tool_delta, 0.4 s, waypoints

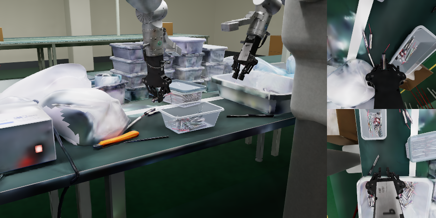R 250 184 1018, -36 91 -22, -51 0 86, 20. L -17 237 919, 7 99 12, 86 0 -50, 10. Camera 315, 0 28 96, 100 0 0

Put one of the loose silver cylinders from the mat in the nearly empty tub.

R500500500500500500501 L505585503495498539490
